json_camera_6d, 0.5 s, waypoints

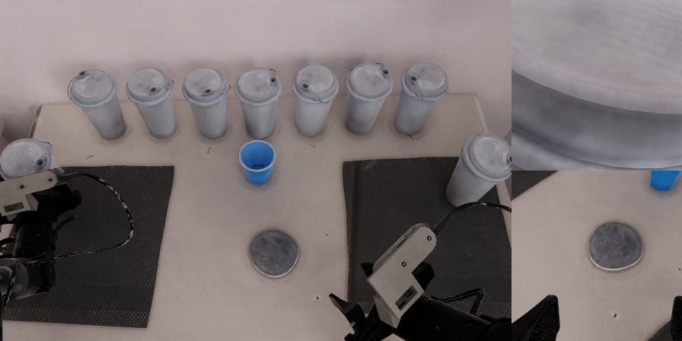R 135 159 652, -50 -14 86, 74 -59 33, 62. L -396 26 893, -22 -58 78, 97 -25 8, 69. Camera 848, -3 -51 -86
{"right": {"position": [0.135, 0.159, 0.652], "rotation": [-0.458, -0.796, -0.396, 0.737, -0.589, 0.331], "gripper": 0.062}, "left": {"position": [-0.396, 0.026, 0.893], "rotation": [-0.145, -0.775, -0.615, 0.965, -0.247, 0.084], "gripper": 0.069}}

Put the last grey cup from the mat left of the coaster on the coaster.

{"right": {"position": [0.135, 0.159, 0.652], "rotation": [-0.460, -0.794, -0.397, 0.737, -0.591, 0.329], "gripper": 0.045}, "left": {"position": [-0.332, 0.031, 0.868], "rotation": [-0.068, -0.792, -0.606, 0.997, -0.067, -0.024], "gripper": 0.064}}
